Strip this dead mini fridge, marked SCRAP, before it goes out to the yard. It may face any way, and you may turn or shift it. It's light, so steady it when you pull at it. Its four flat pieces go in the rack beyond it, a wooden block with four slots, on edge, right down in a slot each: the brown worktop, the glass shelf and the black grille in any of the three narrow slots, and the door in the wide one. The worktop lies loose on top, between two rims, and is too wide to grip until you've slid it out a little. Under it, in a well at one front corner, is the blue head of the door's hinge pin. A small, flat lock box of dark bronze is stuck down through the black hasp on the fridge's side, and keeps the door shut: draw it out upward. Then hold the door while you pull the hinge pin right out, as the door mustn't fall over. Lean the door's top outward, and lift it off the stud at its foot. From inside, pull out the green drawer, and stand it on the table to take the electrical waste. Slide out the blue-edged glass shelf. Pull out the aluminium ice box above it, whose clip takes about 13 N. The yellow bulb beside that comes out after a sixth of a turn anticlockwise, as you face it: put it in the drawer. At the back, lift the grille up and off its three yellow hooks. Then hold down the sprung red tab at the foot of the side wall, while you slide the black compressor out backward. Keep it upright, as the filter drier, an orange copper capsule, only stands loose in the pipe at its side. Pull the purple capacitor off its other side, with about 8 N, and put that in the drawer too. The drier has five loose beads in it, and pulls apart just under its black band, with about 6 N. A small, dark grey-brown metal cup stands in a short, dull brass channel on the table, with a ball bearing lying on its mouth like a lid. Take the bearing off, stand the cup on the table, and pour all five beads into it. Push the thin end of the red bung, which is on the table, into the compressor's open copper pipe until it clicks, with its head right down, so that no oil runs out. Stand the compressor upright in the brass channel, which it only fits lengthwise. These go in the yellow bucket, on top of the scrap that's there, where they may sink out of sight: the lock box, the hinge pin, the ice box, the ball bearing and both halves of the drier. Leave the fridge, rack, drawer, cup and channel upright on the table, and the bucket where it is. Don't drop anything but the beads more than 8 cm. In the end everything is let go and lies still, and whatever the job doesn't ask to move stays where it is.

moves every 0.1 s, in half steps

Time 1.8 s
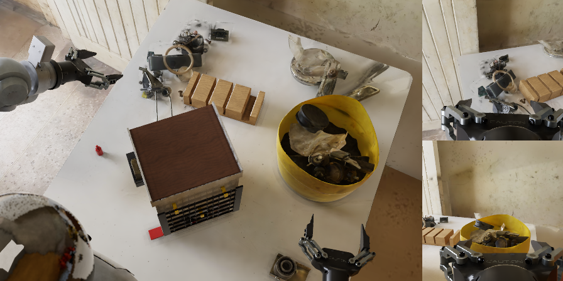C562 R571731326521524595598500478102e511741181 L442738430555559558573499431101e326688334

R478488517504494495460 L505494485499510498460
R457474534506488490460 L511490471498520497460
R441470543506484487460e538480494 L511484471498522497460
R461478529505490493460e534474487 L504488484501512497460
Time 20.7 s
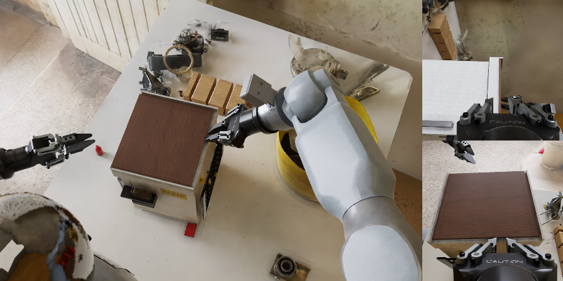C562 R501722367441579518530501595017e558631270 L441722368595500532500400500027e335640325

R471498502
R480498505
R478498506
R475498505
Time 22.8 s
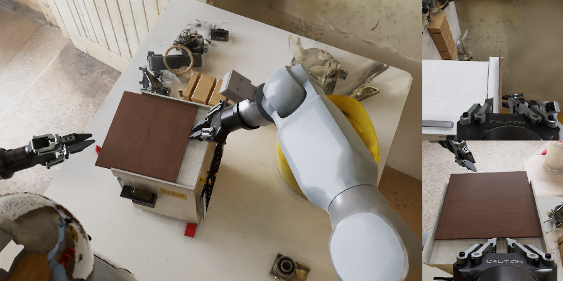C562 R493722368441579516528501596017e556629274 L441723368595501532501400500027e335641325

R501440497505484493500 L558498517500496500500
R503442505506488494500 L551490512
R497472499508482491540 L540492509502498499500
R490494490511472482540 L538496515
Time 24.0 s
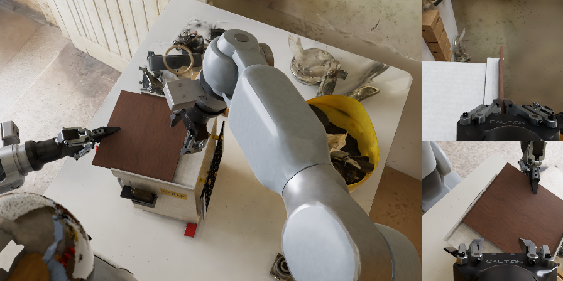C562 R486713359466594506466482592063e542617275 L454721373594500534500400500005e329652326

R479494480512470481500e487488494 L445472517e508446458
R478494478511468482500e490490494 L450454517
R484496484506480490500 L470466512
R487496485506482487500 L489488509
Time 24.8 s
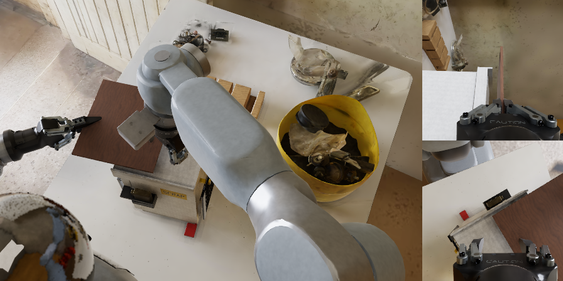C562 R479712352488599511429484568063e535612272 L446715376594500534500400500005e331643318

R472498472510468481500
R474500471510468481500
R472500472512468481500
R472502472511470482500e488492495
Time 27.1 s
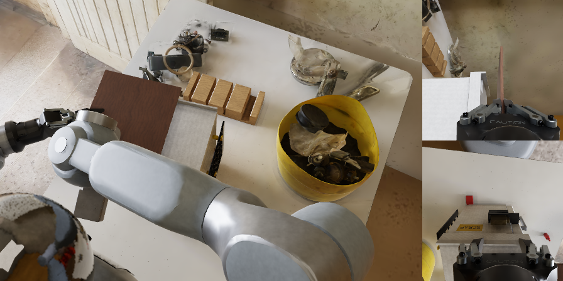C562 R466722340506596527404499526063e529610276 L449710380594502534505400492005e327646313

R506554494e507522540 L515462526516498507496
R506552494e513528543 L518464527514500508496
R499560498 L521458541519498512496e489520488
R500572496 L525444548524498514496e485528490
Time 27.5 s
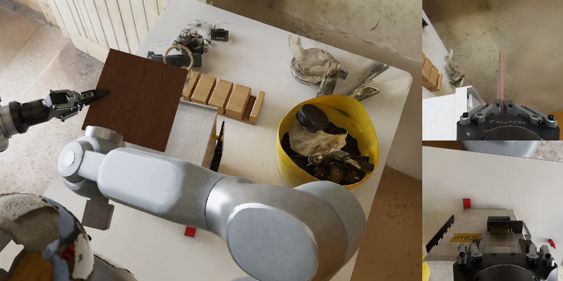C562 R466733341506596527404499526063e530615284 L453702387593505535513403480005e326648310

R507548496 L515464531514498508496
R508534498e515530535 L517466534512498509496
R506532506e520538539 L523466549515496514496
R498538501 L530452557519496517496
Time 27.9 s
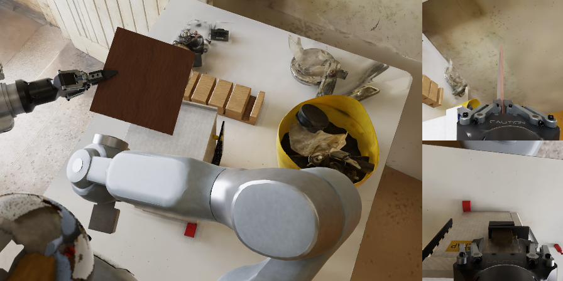C562 R467740341507596526404499527063e532620291 L458696395592511538523407470005e325652313

R497522499 L516468537512496509496e488540516
R503512498497500499460 L519472537510496510496e489550525
R504506500499500498460e521526516 L527476551513494518496
R504504500499500498460e524530518 L531460558517494518496
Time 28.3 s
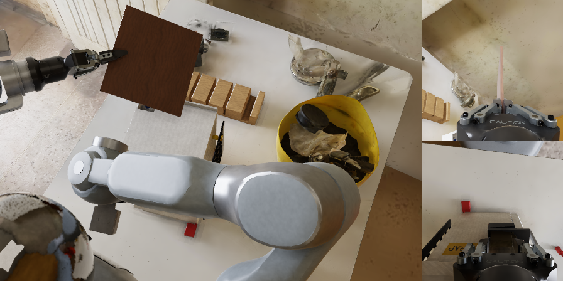C562 R467742341507596526403500526042e533623294 L463691404589518542535414463005e324664321

R499502498498500501460 L530472561515494522496
R499502498498500501460 L533476562513494523496
R499502498498500501460 L530474557510494517496
R499488498e518516503 L533480557508494518496
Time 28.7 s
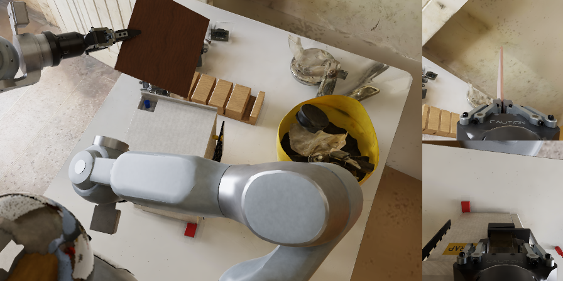C562 R467742341507597525403500526042e535625295 L469689416582531548552425459005e330690340

R499476498e522516499 L536484563510492522496
R500476500 L532486548507494517496e586558582
R501474502 L531504547505494520496
R501466502 L534516556507492528496
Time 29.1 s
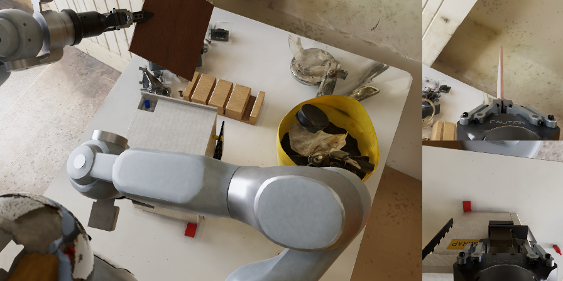C562 R467737341507597524403500526042e538626294 L476689427573541554566438458005e349707359

R499472503 L530514540505494520496
R498486504 L526520538503494521496
R499494503 L530534548503492530496e564472548
R501496502 L529528534501496522496e543464535
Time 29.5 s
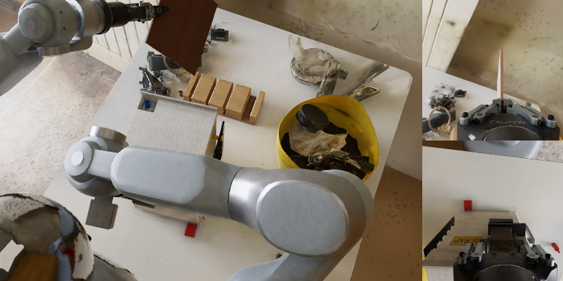C562 R467735341507597524403500526042e538625292 L482694434563552558577452459005e364705369

R499496503 L522536531499494523496
L524546537501492530496
L527538524499496523496e542466525
L520542523499496522496e532456521
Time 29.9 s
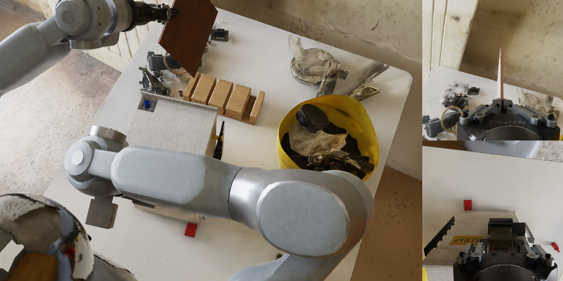C562 R467735341507597525403500526042e538625292 L487702440551562560586467461005e374699375

L519552526498494529496
L520552519496496525496
L520548514495498524496e541466516
L516556516495496528496e546458515
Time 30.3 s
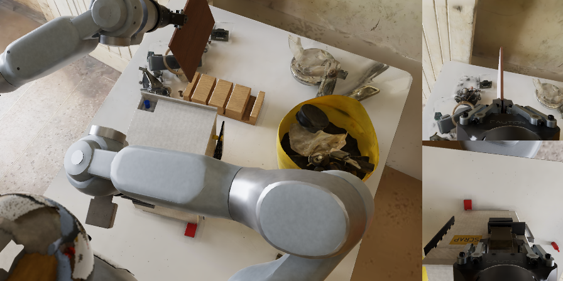C562 R467734341507597525403500526042e538625292 L492713443537572559592483464005e383693379

L518554511495496524496
L513558506492498523496
L508554507492498523496e542468508
L511550503493500520496e536460507
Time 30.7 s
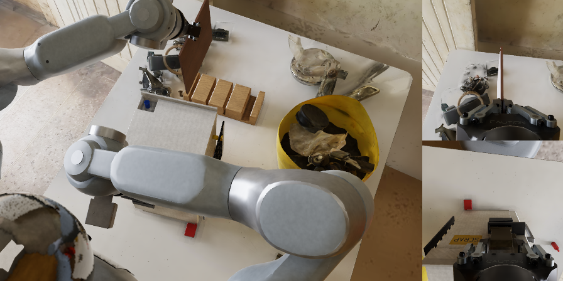C562 R467734341507597525403500526042e538625292 L495725443524580555593497465005e393688381

L504528507498498513496
L500526504
L498524504e495480499
L497528502e490470499
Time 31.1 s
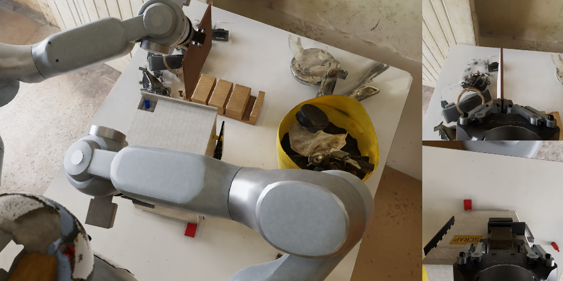C562 R467734341507597525403500526042e538625292 L496731443521581554594500465005e395685381

L493518504
L495514503
L498514504e495474499
L497516502e495464499
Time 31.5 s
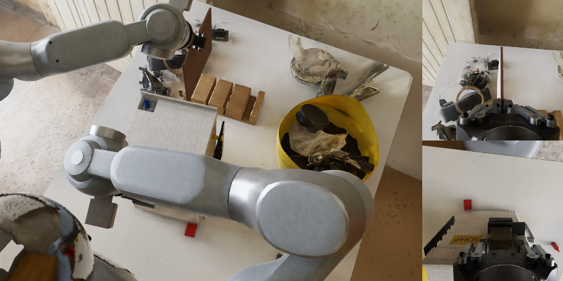C562 R467734341507597525403500526042e538625292 L497734443521581554594500465005e394681381

L493512504
L495510503
L496504505
L496502505e499484498
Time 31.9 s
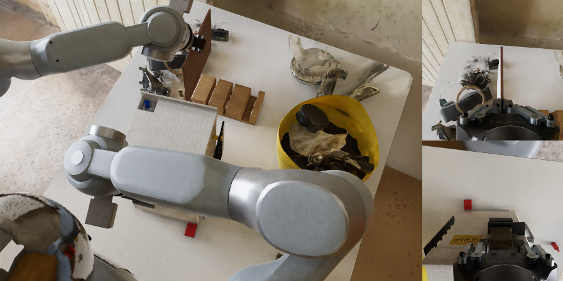C562 R467734341507597525403500526042e538625292 L496736443520581554594500465005e394679381

L495502503e499484498
L494498506
L498498504
L497498502
L498496504
L498496504
L498498504
L497498502
L497498502
L498498504
L498498504
L498498504
R522496478 L498506504498498501496
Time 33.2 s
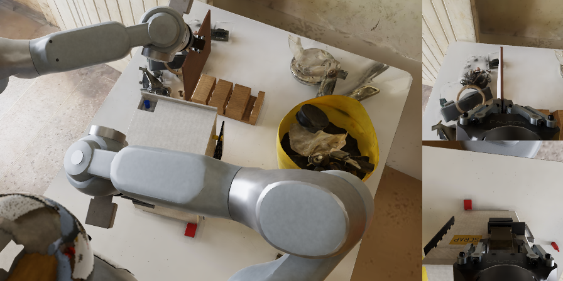C562 R468734340507597525403500526042e539625291 L496736444520582554594500465005e394677381

R542494457 L496514505496498500496
R547494453 L497518502
R553496463 L497520502e502484499
R565496472 L497518502e502480499
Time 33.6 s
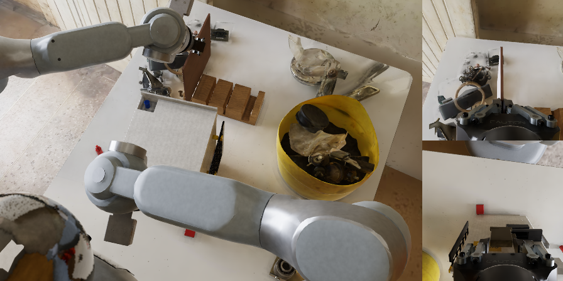C562 R477732333506597525403499525042e548626281 L496740444520583553594499465005e394677381

R575500473e549504424 L496514505
R548502479e524496445 L500508500
R549502481501504497490 L500514500
R564502479 L500524500
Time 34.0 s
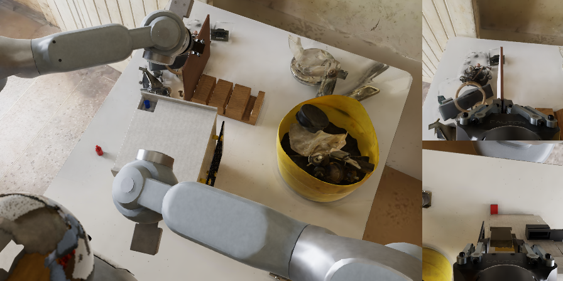C562 R489731329507596526403500526042e555627269 L496742444520582553594499466005e394676381

R575502473 L499532498
R547504482 L499520498e504494500
R547510494502510499490e513504458 L500516500e504492500
R564514503503516498490e514506455 L501514502
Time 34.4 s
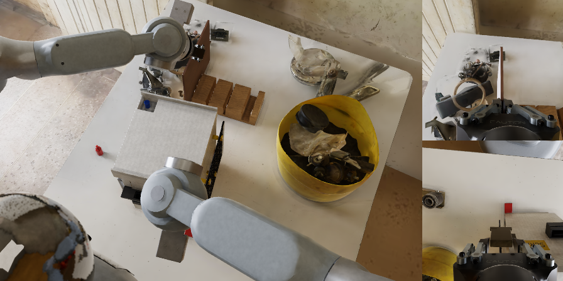C562 R500732328509596527405500530042e561630258 L496747444520583553594499466005e394676381

R575516503503518498490 L500520500
R546514499502510499490 L498516501
R543512510502510499490 L500508500
R554512527503514498490
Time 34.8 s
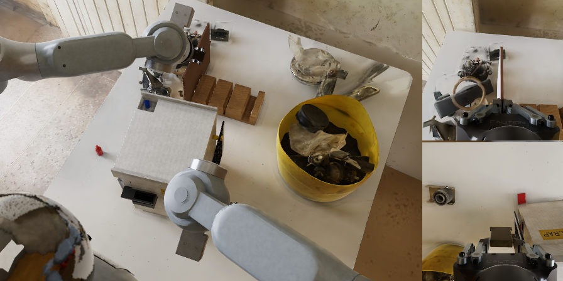C562 R511733331513595529407501538042e564633253 L496749444520583553594500466005e394677381

R564514532502518499490e504504491
R543510519500512500490e499496494
R541506527502510499490
R547508542503512498490
